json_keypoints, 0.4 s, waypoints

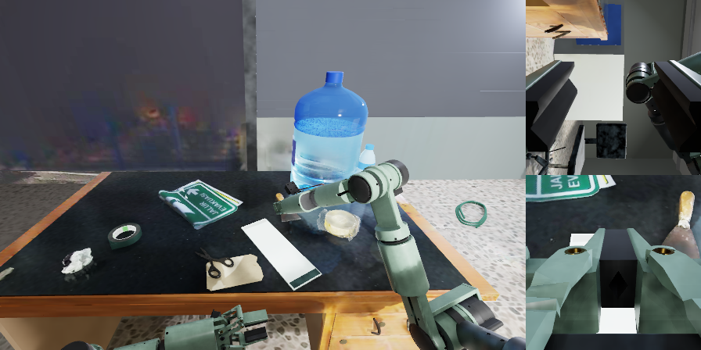R 713 -40 144, 69 40 -60, 52 -85 4, 0. L 431 5 23, 26 -97 1, 1 1 100, 48. Base. Camera 97 -1 568, 89 1 -46, 2 -100 0
{"right": {"points": [630.1, -88.4, 215.9, 707.9, -31.9, 143.4, 718.4, -49.0, 144.1]}, "left": {"points": [400.3, 121.1, 22.2, 431.5, 5.4, 56.7, 430.9, 4.8, -10.9]}, "base": [0.0, 0.0, 0.000]}

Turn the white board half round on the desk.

{"right": {"points": [649.4, -88.4, 170.5, 707.9, -22.5, 88.5, 721.4, -37.2, 88.8]}, "left": {"points": [412.0, 46.6, 5.8, 442.6, -69.1, 41.5, 441.8, -70.0, -27.6]}, "base": [0.1, -0.1, -0.001]}
